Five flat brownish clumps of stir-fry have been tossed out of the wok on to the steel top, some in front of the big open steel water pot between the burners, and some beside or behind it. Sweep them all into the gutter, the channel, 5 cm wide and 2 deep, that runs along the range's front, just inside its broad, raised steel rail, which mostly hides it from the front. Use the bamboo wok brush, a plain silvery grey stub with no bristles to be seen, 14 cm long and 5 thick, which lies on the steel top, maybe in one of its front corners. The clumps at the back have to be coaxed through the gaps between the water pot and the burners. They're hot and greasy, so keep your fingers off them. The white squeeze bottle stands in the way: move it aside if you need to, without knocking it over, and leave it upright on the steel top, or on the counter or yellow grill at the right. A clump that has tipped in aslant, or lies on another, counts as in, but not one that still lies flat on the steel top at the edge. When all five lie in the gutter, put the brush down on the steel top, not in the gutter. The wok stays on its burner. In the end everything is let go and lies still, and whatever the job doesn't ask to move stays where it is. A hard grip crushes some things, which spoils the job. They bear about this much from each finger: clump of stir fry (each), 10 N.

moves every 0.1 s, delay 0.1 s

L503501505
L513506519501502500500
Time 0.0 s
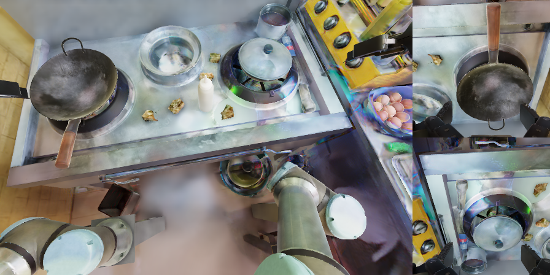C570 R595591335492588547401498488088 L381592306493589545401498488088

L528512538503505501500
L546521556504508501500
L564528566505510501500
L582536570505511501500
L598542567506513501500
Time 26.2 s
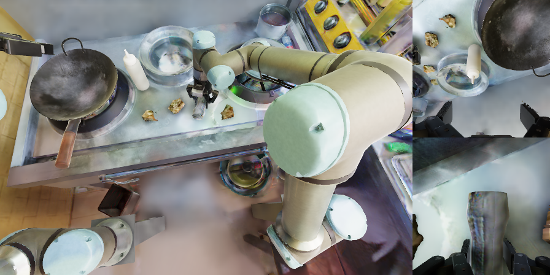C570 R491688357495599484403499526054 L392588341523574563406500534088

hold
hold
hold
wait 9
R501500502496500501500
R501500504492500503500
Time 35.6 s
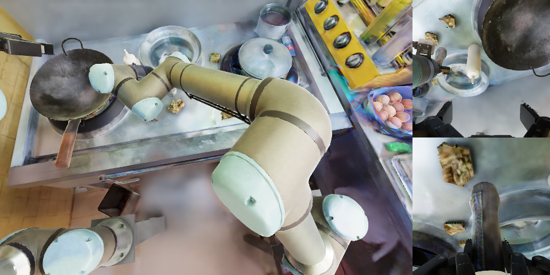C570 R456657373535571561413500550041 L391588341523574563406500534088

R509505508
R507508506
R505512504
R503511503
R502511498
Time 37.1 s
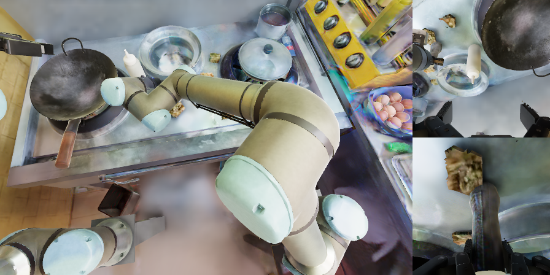C570 R461664367535571561413500550041 L391588341523574563406500534088

R502497487
R502497486
R502497487
R501497487
R502497486
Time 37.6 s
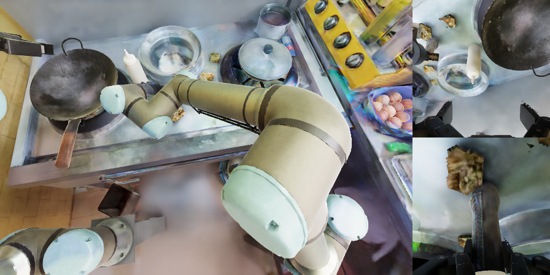C570 R461664361535571561413500550041 L391588341523574563406500534088

R502497487
R502497487
R501497486
R501497487
R502497487
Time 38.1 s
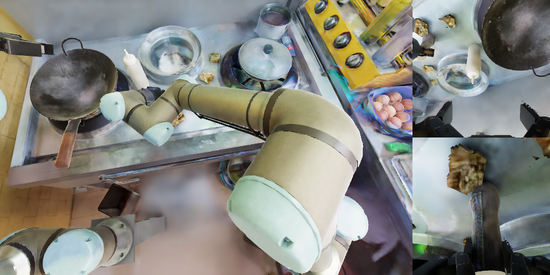C570 R462664355535571561413500550041 L391588341523574563406500534088

R502497487
R501497487
R501497487
R501497486
R501497487
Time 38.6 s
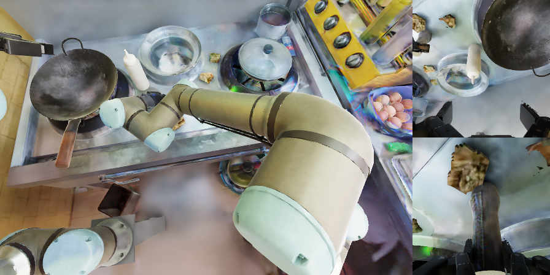C570 R463664350535571561413500550041 L391588341523574563406500534088

R501497487
R501497486
R501497486
R500497487
R500497486
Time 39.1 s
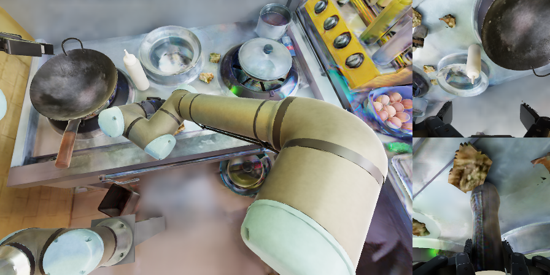C570 R464664344535571561413500550041 L391588341523574563406500534088

R500497487
R500497487
R500498486
R499497486
R499497487
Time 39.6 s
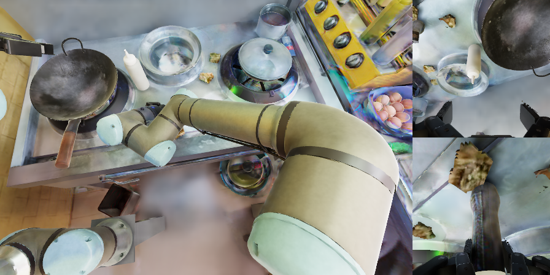C570 R464664338535571561413500550041 L391588341523574563406500534088

R499497488
R499498487
R500498492
R499493496
R499489499
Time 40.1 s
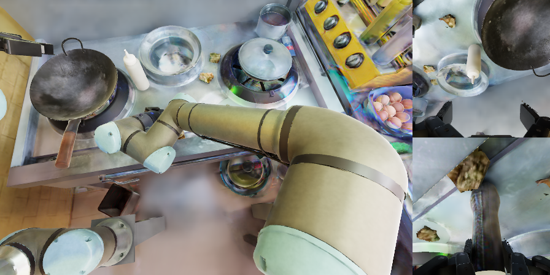C570 R464664333535571561413500550041 L391588341523574563406500534088

R498484500
R498481501
R499484502
R499483502
R499483502
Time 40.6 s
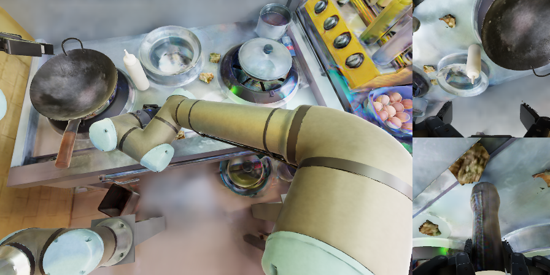C570 R463659333535571561413500550041 L391588341523574563406500534088

R499483501
R500490501
R500495501
R499496501
R499496501
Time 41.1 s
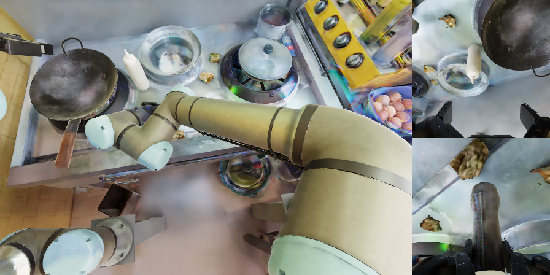C570 R463655334535571561413500550041 L391588341523574563406500534088

R499497501
R500498500
hold
hold
hold
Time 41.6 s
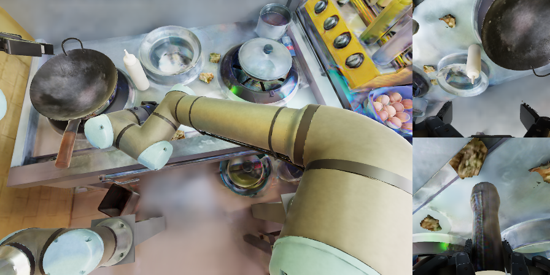C570 R463654334535571561413500550041 L391588341523574563406500534088

hold
R494500504
R479499514500498499490
R460500528500495499490
R444502540499492499490
R436504547499491500490
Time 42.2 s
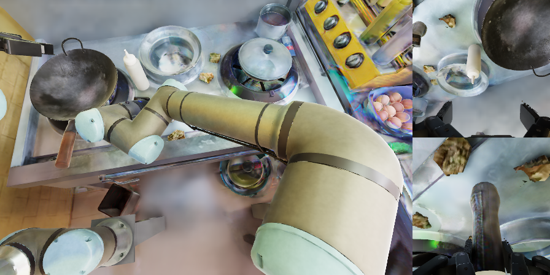C570 R454653340533571562412500547041 L391588341523574563406500534088

R435506548500491500490
R443509543500492500490
R455509535500493500490
R471507523500495500490
R487505510
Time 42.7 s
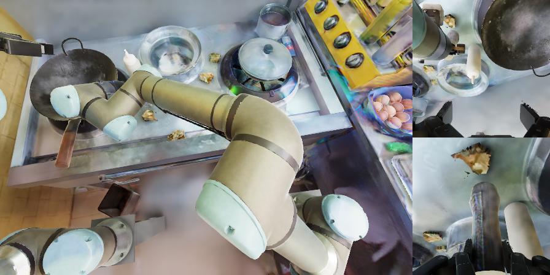C570 R429655359525571566406500535041 L391588341523574563406500534088

R497504502
R500503500
R500503500
R500503500
R500503500
R500503500
hold
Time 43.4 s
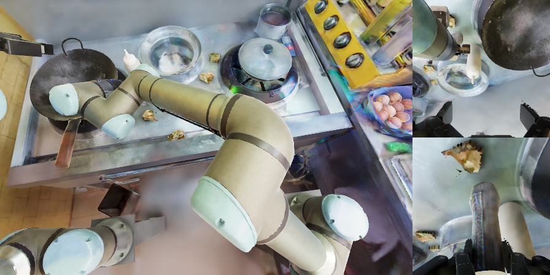C570 R427656360524571566406500534041 L391588341523574563406500534088

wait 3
R501503505
R502506510
R502506511
R501508508
R500511506
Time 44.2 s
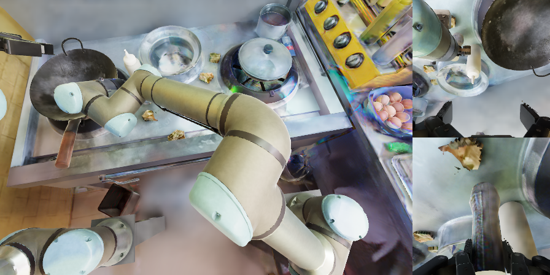C570 R428658363524571566406500534041 L391588341523574563406500534088

R500511505
R501512500
R502513496
R502511495
R502505491
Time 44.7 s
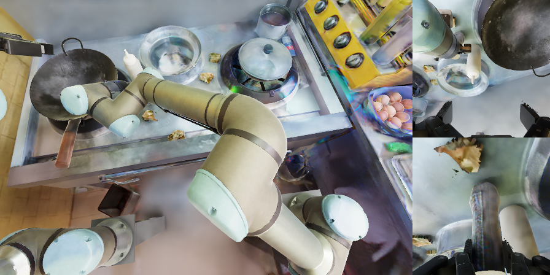C570 R428663364524571566406500534041 L391588341523574563406500534088

R503501487
R503499487
R503496487
R503496486
R503496487
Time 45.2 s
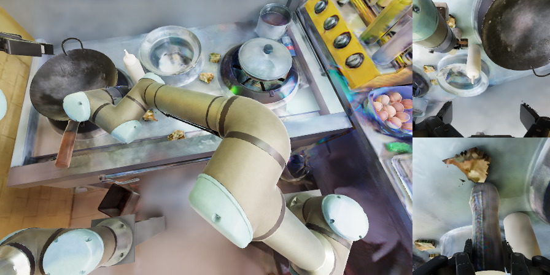C570 R430664359524571566406500534041 L391588341523574563406500534088

R503496487
R503497487
R503497487
R502497487
R503496486
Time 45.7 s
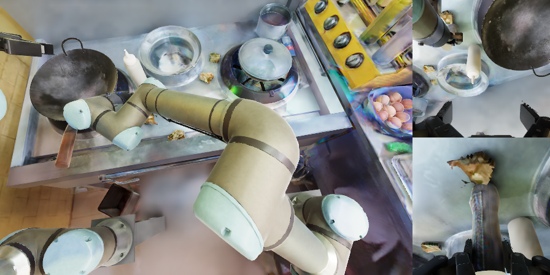C570 R431664354524571566406500534041 L391588341523574563406500534088

R502496487
R503496487
R503497486
R503497487
R501497487
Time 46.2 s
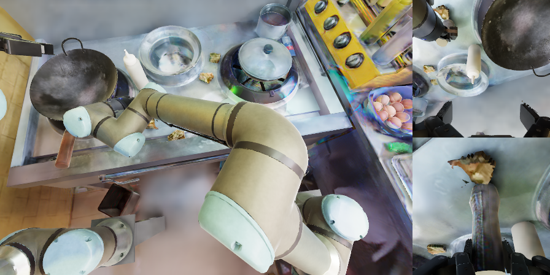C570 R433664348524571566406500534041 L391588341523574563406500534088

R501497486
R501497486
R502497486
R502497485
R501497486
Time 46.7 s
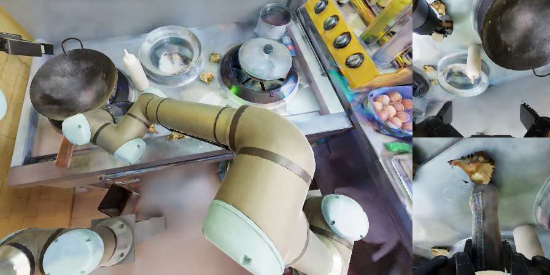C570 R434664343524571566406500534041 L391588341523574563406500534088

R500497487
R500497486
R501497487
R501497486
R501498486
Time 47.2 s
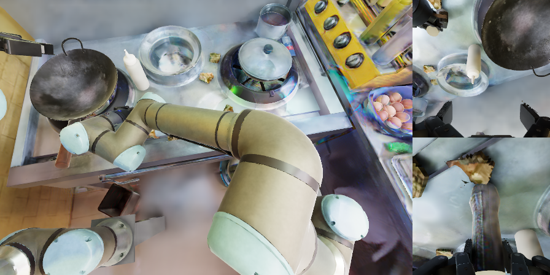C570 R434664337524571566406500534041 L391588341523574563406500534088

R500497486
R501497487
R502497485
R502498486
R501497487
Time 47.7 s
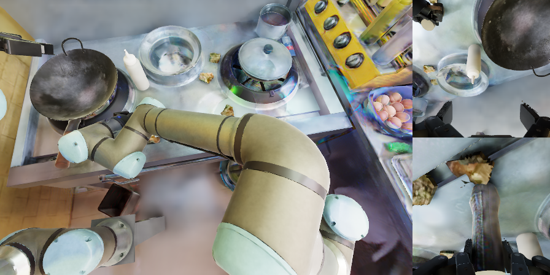C570 R435664331524571566406500534041 L391588341523574563406500534088

R501497488
R502497487
R502498491
R501493496
R500489499
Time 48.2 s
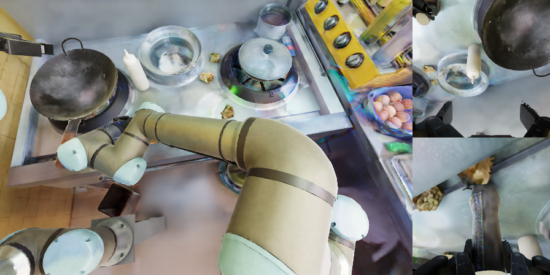C570 R435664327524571566406500534041 L391588341523574563406500534088

R499483500
R499481501
R499484501
R499484501
R499483501
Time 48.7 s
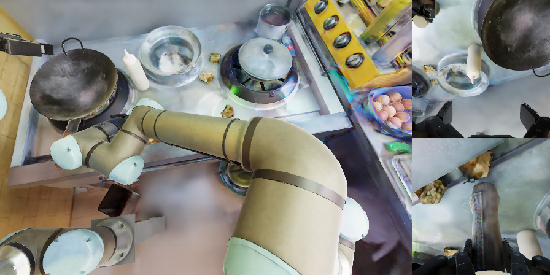C570 R435659327524571566406500534041 L391588341523574563406500534088

R500483501
R500489501
R500495501
R500496501
R500497500
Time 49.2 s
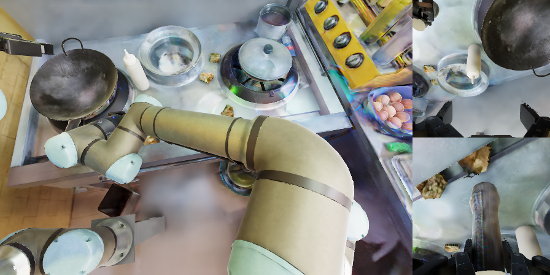C570 R435655327524571566406500534041 L391588341523574563406500534088

R500497500
R500497500
R500498500
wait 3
R504500504
R516501517
R535503534498501500490
R555504549
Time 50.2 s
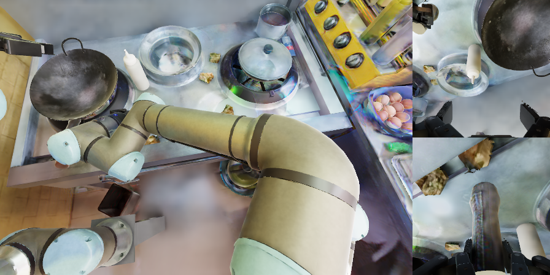C570 R438655330524571566406500534041 L391588341523574563406500534088

R571504556497501500490
R585504558
R594504555
R599503547500500501490
R598501537501500501490
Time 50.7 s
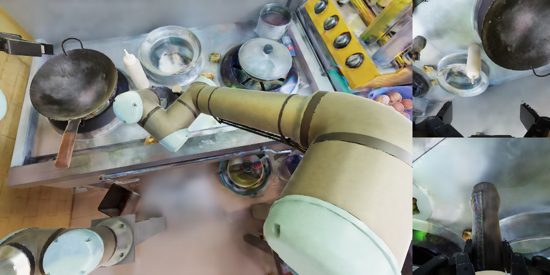C570 R473656355524573564406501535041 L391588341523574563406500534088

R592499526502499500490
R580499517
R562499510502499499490
R539500505
R517500501
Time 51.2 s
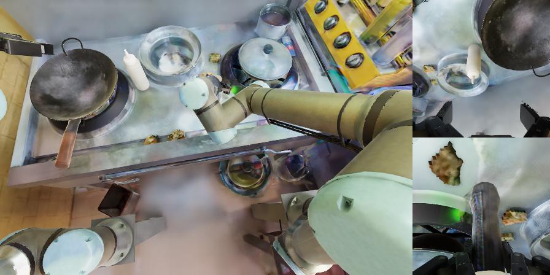C570 R509656364524571566406500534041 L391588341523574563406500534088

R504501500
hold
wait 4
R500507500
R499513500
R499513500
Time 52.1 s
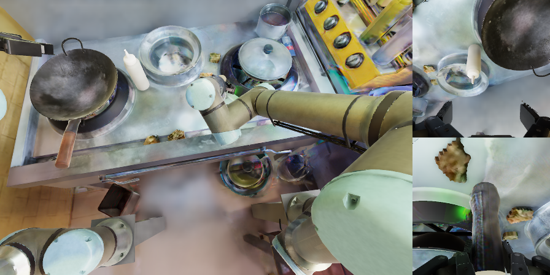C570 R512657365524571566406500534041 L391588341523574563406500534088

R499513500
R500513500
R500513499
R503508495
R507505490
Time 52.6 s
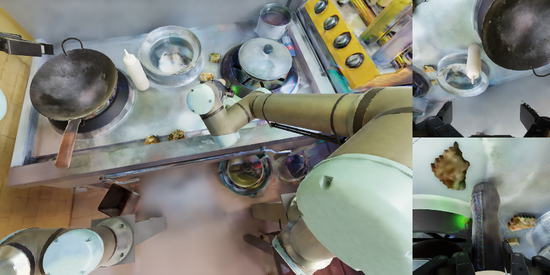C570 R512662365524571566406500534041 L391588341523574563406500534088

R506503491
R506500491
R507499491
R507498490
R507498490
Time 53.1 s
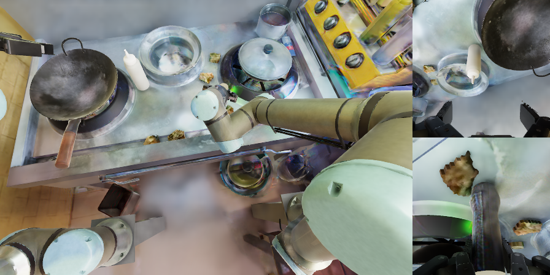C570 R515664360524571566406500534041 L391588341523574563406500534088

R508498489
R507499490
R507499490
R508499490
R507498490
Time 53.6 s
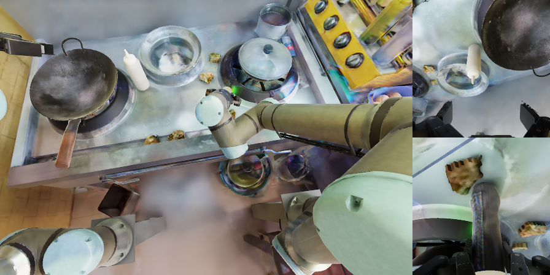C570 R518664356524571566406500534041 L391588341523574563406500534088

R507498490
R507499489
R507499489
R506499490
R506498489
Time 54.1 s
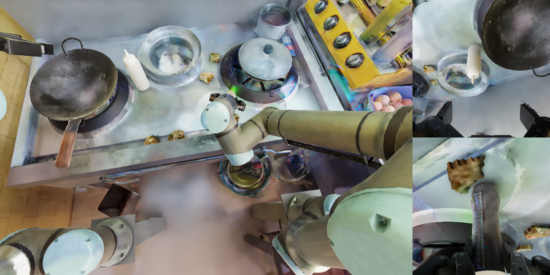C570 R522664351524571566406500534041 L391588341523574563406500534088

R506499489
R506498489
R506499488
R505498489
R505499490
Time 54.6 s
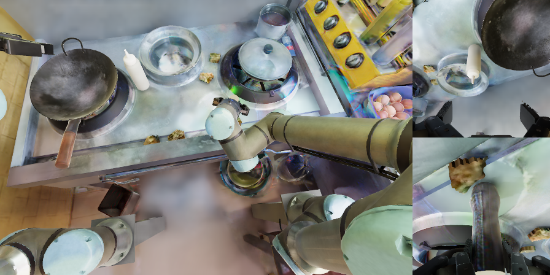C570 R524664346524571566406500534041 L391588341523574563406500534088

R505499490
R506499489
R503498493
R501494497
R500490500
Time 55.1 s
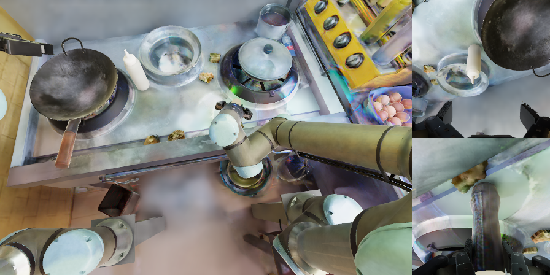C570 R527664342524571566406500534041 L391588341523574563406500534088

R500485501
R500482503
R499486503
R499486502
R499486501
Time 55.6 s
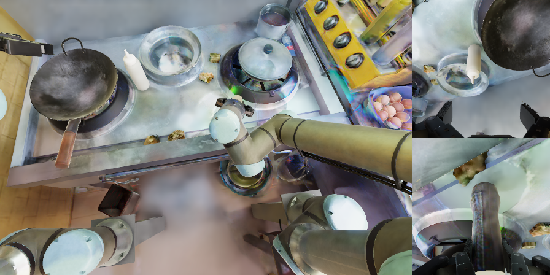C570 R527658343524571566406500534041 L391588341523574563406500534088

R499485501
R499492501
R499497501
hold
hold
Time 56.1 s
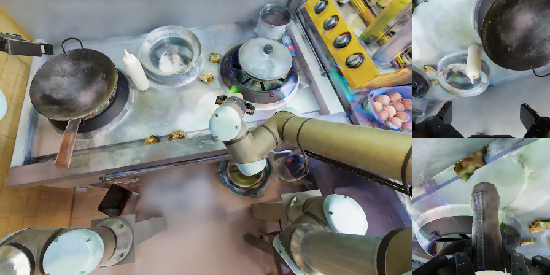C570 R527655343524571566406500534041 L391588341523574563406500534088

hold
R495498508
R483497528499496500490
R468497556498492500490
R456498584498488500490
R451500602499486501490
R453503612499484501490
